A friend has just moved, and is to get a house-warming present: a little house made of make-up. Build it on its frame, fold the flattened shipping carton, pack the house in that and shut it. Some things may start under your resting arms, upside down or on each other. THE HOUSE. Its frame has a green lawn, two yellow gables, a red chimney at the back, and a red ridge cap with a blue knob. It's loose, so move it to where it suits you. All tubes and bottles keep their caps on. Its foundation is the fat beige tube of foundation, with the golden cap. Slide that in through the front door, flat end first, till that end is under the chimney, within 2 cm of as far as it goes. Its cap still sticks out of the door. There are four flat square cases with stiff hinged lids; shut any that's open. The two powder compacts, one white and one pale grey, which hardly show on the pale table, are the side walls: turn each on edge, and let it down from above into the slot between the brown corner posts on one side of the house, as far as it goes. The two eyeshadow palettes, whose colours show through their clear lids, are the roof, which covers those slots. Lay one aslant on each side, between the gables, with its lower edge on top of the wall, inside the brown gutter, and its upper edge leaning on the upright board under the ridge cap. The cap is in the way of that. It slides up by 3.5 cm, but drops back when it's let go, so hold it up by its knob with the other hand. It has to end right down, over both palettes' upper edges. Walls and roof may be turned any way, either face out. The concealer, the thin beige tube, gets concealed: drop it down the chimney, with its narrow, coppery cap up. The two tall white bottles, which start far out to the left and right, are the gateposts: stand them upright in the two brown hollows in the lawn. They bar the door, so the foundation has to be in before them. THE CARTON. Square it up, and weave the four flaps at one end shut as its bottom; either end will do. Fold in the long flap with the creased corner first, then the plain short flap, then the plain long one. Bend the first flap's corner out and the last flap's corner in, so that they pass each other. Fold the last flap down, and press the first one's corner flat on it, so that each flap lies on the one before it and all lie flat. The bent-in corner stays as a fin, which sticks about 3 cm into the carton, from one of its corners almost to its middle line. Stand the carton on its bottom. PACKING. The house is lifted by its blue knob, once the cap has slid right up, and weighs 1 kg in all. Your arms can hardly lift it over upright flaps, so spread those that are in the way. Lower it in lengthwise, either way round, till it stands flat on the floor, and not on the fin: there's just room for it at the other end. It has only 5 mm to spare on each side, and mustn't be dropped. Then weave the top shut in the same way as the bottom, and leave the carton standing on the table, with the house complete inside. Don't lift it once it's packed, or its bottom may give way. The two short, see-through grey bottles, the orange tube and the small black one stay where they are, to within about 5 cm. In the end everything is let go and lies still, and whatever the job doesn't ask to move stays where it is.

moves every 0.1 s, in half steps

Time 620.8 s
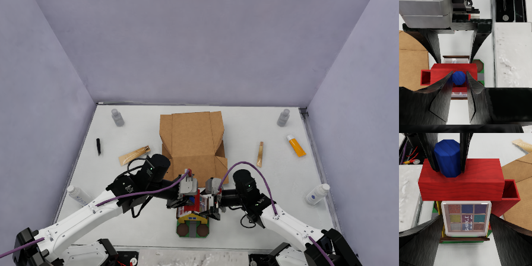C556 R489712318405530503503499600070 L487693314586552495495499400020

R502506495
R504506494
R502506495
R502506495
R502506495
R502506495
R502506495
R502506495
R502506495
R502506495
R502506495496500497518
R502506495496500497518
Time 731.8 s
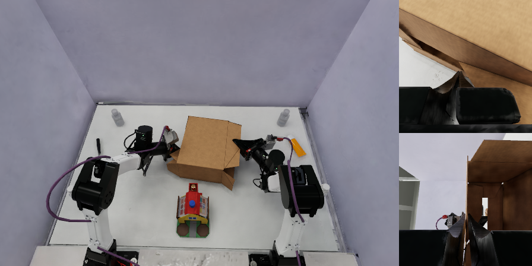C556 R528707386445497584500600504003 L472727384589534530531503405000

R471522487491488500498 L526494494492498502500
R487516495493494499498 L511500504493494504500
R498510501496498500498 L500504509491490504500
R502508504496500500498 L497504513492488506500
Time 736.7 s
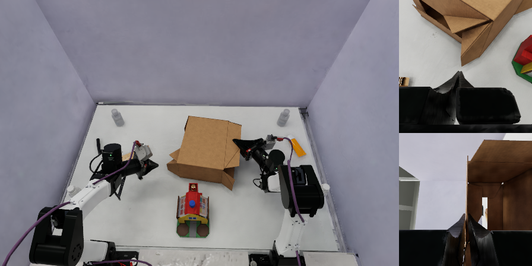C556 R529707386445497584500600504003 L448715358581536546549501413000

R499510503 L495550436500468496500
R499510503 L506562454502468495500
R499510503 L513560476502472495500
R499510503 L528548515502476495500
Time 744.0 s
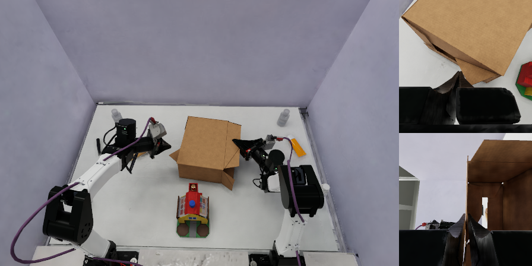C556 R528707386445497584500600504003 L463702374586536536537503407000

R499510503 L511534468490508498500
R501510502 L500544469490506498500
R500506504 L497550463489510492500
R502502504498500501498 L497540468493514486500
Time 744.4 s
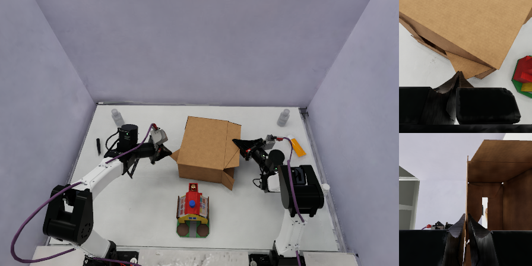C556 R528707386445497584500600504003 L463709370586538533536499407000

R500502504 L502530472498518479500
R499502503 L509528473501520475500
R494504501496498502498 L520528472503522474500
R489506501 L527530473502524472500
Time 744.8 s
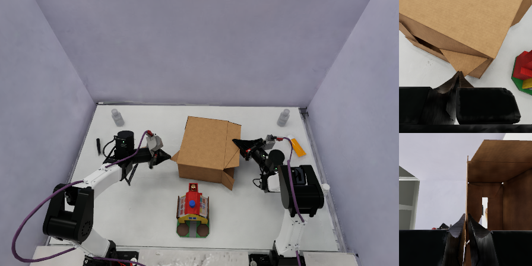C556 R528707386445497584500600504003 L462712367591529529530501405000

R497508504 L510526484498518479500
R504510504496500500498 L491516495499512485500
R504510504 L490522503498510487500
R502510504 L500538500496512487500
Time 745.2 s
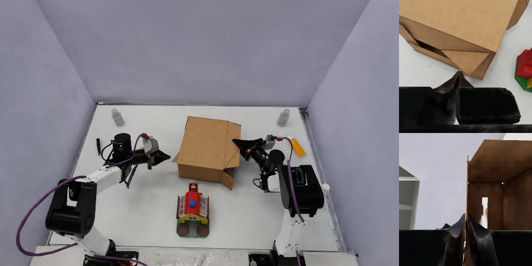C556 R528707386445497584500600504003 L461713368594521527527505404000

R499510503 L515558495492516484500
R499510503 L520570490489518483500
R499510503 L521562492491516482500
R499510503 L521552496496516482500
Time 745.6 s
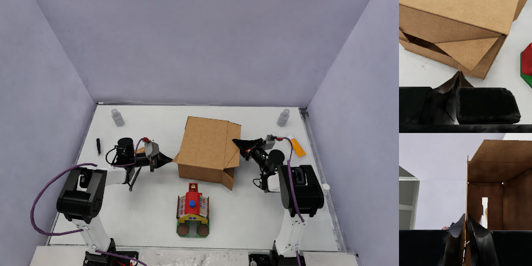C556 R528707386445497584500600504003 L462722369596515522522502403000

R499510503 L526534494497514486500
R499510503 L530520489496512491500
R499510503 L533510486495510494500
R499510503 L534508488492508497500
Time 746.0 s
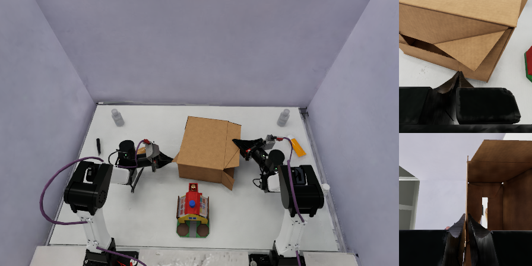C556 R528707386445497584500600504003 L464724370597510520520505402000

R474520488491488500498 L541510484492512497500
R447528475487478500498 L547510481492512497500
R443532470486474498498 L545512482492512497500
R438536466484472499498 L547510481492512497500
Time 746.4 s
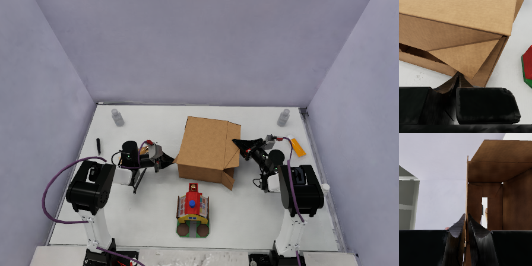C556 R528707386445497583500600504003 L467724369598509518518504402000

R439534468484474499498 L543508483493512499500
R442534469484474499498 L539506483493512499500
R448534472484478499498 L532502488490502507500
R453534472486478498498 L530500492487492515500
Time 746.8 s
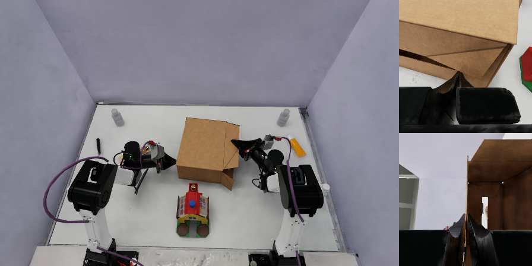C556 R527707385443497582500600504003 L469724368598510518517503402000

R456534475486480498498 L530498492485484523500
R462532477486482498498 L529494490483480529500
R462532477486482498498 L530494489484478530500
R463532478486482498498 L530494489484478530500
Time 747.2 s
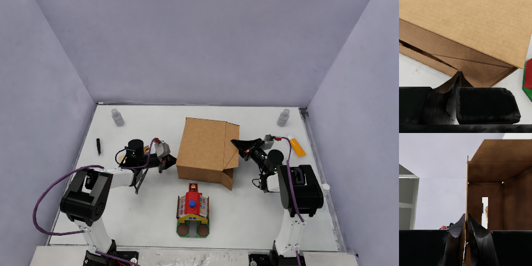C556 R527707385443497582500600504003 L470724369592524530531500405000

R463532478487482500498 L532494488484478530500
R463532480487482500498 L533492490483478529500
R465530479487482500498 L534490492481478529500
R466530481487484500498 L537488493480478528500
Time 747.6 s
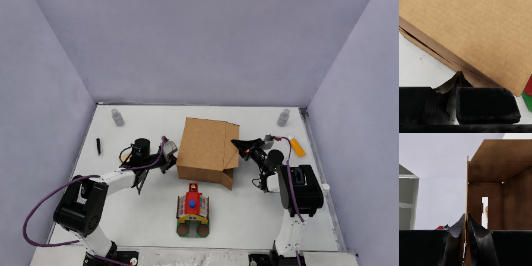C556 R527707385443497582500600504003 L470724369583538541544501410000

R466530481487484500498 L536488491485486519500
R465530479487484500498 L534488488489496510500
R488520493491494500498 L513500491487496506500
R506512504494502501498 L497510495485494505500
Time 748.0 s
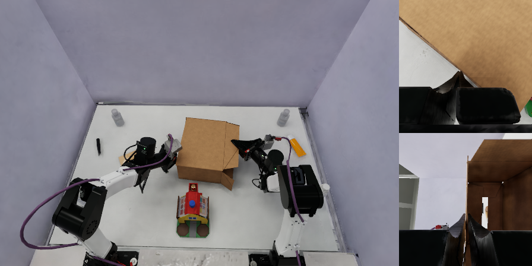C556 R527707385443497582500600504003 L470724370574548547552503414000

R516508510496506500498 L487516497486490507500
R515508508496506500498 L475512499487492504500
R511510508494504501498 L469506500488494504500
R511510508494504501498 L466504499490496503500
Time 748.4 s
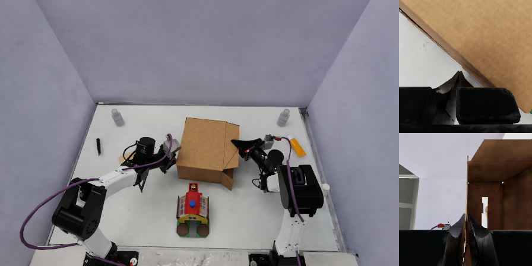C556 R527707385443497582500600504003 L467726370571551548555501416000

R510510506494504501498 L476500496492500502500
R510510506494504501498 L484498490493504499500
R508510507494504501498 L491498487493506499500
R510510506494504501498 L489500487493506499500
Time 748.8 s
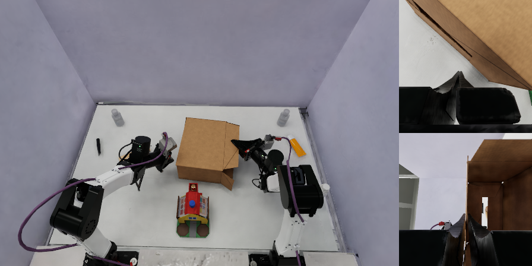C556 R527707385443497582500600504003 L463725371570552549556501417000

R510510506494504501498 L487500487493506499500
R511510508494504501498 L486502485493506499500
R511510508494504501498 L488502484493506499500
R510510506494504501498 L494502483493506499500
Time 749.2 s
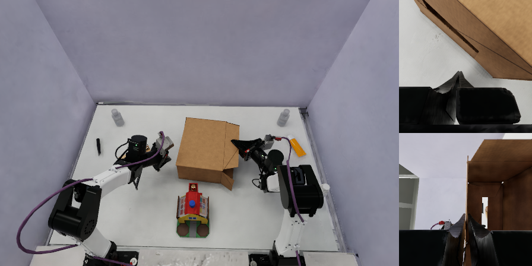C556 R527707385443497582500600504003 L460725372570551549557502418000

R511510508494504501498 L499506480491506500500
R510508506494504501498 L504508480491506500500
R510510506494504501498 L504508480491506500500
R510510506494504501498 L504508480490506498500
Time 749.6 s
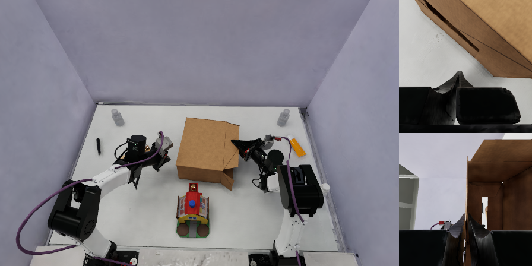C556 R527707385443497582500600504003 L460725372570552549556502417000

R511510508494504501498 L504508480490506498500
R510510506494504501498 L504508480490504498500
R511510508494504501498 L505508482491504500500
R510510506494504501498 L505508482491504500500
R510510506494504501498 L505508482491504500500
R510510506494504501498 L505508482491504500500
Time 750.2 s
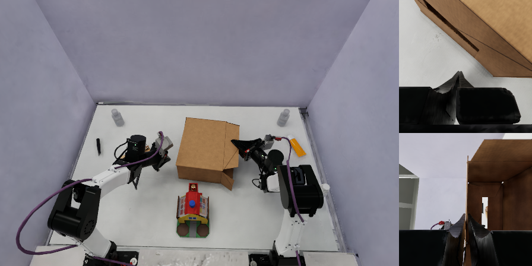C556 R527707385443497582500600504003 L460725372570552549556502417000

R510510506494504501498 L505508482491504500500
R511510508494504501498 L505506482493504499500
R511510508494504501498 L505504487495504498500
R510510506494504501498 L505500491
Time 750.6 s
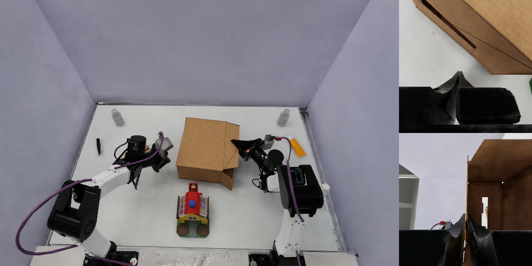C556 R527707385443497582500600504003 L460725370571553547555500417000

R510510506494504501498 L504500494
R510510506494504501498 L504502494
R511510508494504501498 L503500496
R510510506494504501498 L503500496
R508510507494504501498 L503500496
R511510508494504501498 L503500496
R511510508494504501498 L503500496
R510510506494504501498 L503500496
R511510508494504501498
R510510506494504501498
R504508504494504501498 L494492514495496513514
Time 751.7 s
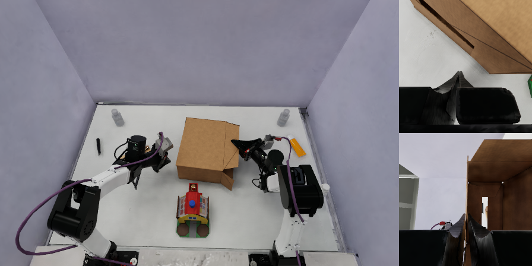C556 R527707385443497582500600504003 L460725370571553546555499416000

R499504503 L486482529491492527511
R496502502 L475472548488488539522
R496502500494502501498 L466466566490484547511
R512486496493506490498 L456494555483484555520
